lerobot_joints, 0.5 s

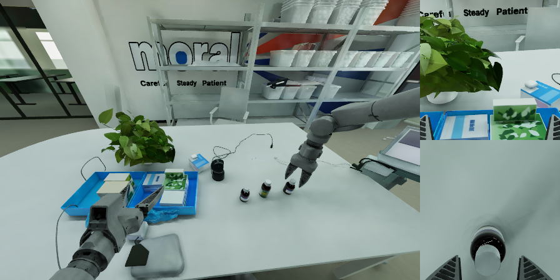R joints 73 -50 -163 -78 -169 -30 -47, 497 -432 101, -1 -1 -100, -77 -64 1, 60. L joints 127 -3 -9 -164 -4 16 -6, 354 265 231, 95 1 -33, 0 -100 -3, 119. Base. Camera 49 24 658, 83 -1 -55, 0 -100 1
{"right_j1.pos": 72.8, "right_j2.pos": -50.5, "right_j3.pos": -163.2, "right_j4.pos": -77.8, "right_j5.pos": -168.9, "right_j6.pos": -30.1, "right_j7.pos": -46.7, "right_grip.pos": 50, "left_j1.pos": 126.8, "left_j2.pos": -3.4, "left_j3.pos": -8.9, "left_j4.pos": -163.8, "left_j5.pos": -4.3, "left_j6.pos": 15.8, "left_j7.pos": -5.8, "left_grip.pos": 99, "forward.pos": 0.0, "left.pos": 0.0, "turn_left.pos": 0.0}

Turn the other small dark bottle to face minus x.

{"right_j1.pos": 89.9, "right_j2.pos": -54.7, "right_j3.pos": -171.1, "right_j4.pos": -88.5, "right_j5.pos": -167.7, "right_j6.pos": -29.6, "right_j7.pos": -53.5, "right_grip.pos": 50, "left_j1.pos": 126.8, "left_j2.pos": -3.4, "left_j3.pos": -8.9, "left_j4.pos": -163.8, "left_j5.pos": -4.3, "left_j6.pos": 15.8, "left_j7.pos": -5.8, "left_grip.pos": 99, "forward.pos": 0.0, "left.pos": 0.0, "turn_left.pos": 0.0}
